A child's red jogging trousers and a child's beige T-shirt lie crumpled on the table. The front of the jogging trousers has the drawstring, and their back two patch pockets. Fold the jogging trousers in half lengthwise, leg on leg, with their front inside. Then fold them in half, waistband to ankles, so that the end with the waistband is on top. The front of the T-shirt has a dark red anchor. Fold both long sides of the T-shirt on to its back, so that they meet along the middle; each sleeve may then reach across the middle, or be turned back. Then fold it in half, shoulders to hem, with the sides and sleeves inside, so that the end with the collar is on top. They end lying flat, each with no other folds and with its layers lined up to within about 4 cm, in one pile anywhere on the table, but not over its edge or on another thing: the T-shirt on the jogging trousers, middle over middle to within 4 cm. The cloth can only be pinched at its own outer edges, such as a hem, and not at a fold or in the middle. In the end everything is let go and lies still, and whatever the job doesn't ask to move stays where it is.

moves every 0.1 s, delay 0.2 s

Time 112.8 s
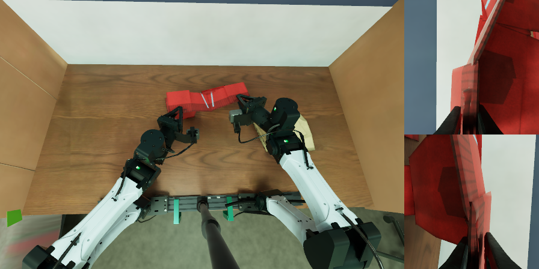C571 R540635328452535580490407535012 L488631313533518593501598481012

R508516468492499498490 L498533468488494495490
R508519467490499498490 L498535468486494494490
R507514473492499498490 L496530474488494495490
R507514474489499497490 L496530476484493494490
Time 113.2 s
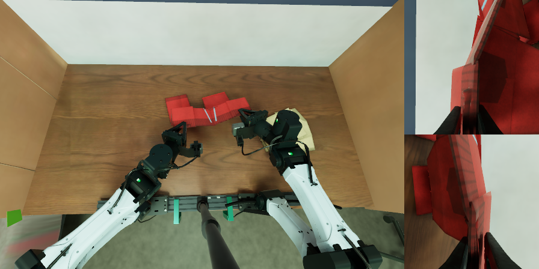C571 R543643317454546576488412546012 L491639302534528590502595469012

R507517472484499496490 L497532474480494493490
R508517471481499495490 L501530471478494490490
R508508475484499495490 L504521472479494487490
R508502479486499495490 L506516473479493486490
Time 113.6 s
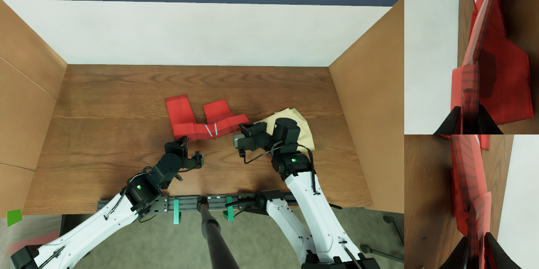C571 R546655305456564563484426565012 L491651292532547582502586450012

R508504480485500494490 L508517472478493486490
R509510479484500494490 L510520470477494486490
R510513479484500493490 L511524469476495486490
R508505488491500495490 L509517478482496489490
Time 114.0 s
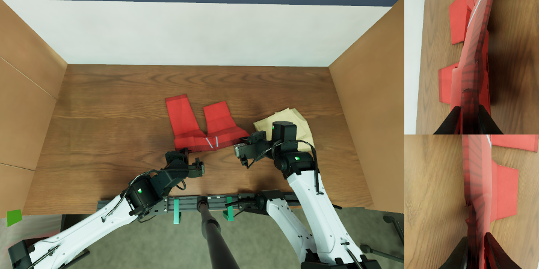C571 R548662293460581543479446582012 L492659282532563571510572431012

R508507489492500496490 L509521476483497491490
R508510485491501496490 L508526473483498492490
R508515481489501496490 L507530471483498493490
R507512486492501497490 L501529477486497497490
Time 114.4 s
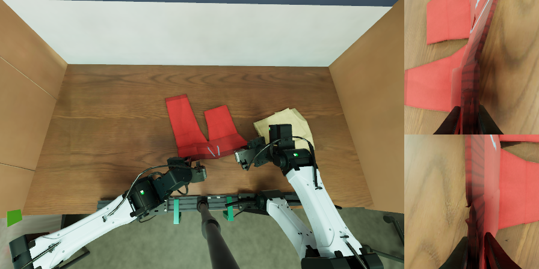C571 R551668286464589529476462589012 L496664275538571559518557420012

R506514485491500497490 L499529479487497499490
R506514484491500497490 L498527481488498499490
R506515484491500498490 L497528481488498499490
R505513485493501498490 L497526483490499500490
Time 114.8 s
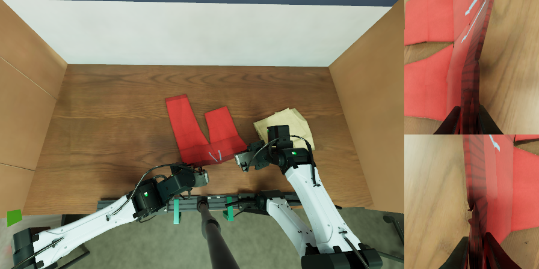C571 R552672282467592521475470592012 L498668269541576551522546414012

R504510487493501498490 L497523485491499500490
R504508488494500498490 L496521487492499500490
R503507490494500499490 L496520487493499500490
R503508489494500499490 L496520487493500500490
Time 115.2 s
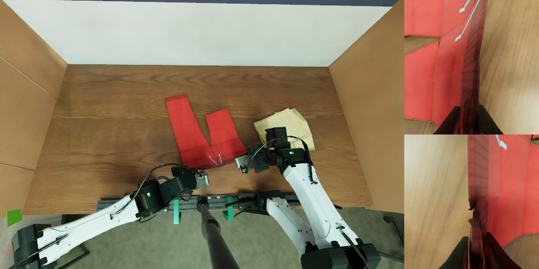C571 R553676279469594515474477594012 L499672265542579545523538411012

R503508489494501499490 L496520488493500501490
R503507490495501499490 L495519489494500501490
R503504492496501499490 L495517491495500502490
R503503494497501499490 L494515492497499502490
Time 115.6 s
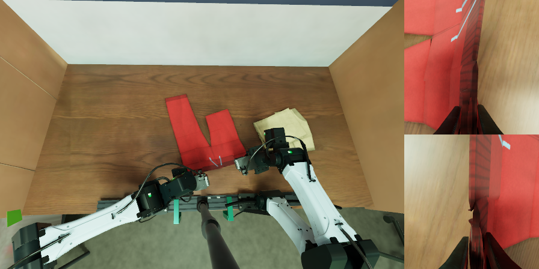C571 R554678277470595511474480595012 L500674263544580541524534409012

R502502495 L494513494497499502490
R502501495 L494513495498499502490
R502501495 L493513496
R501501495 L493512496
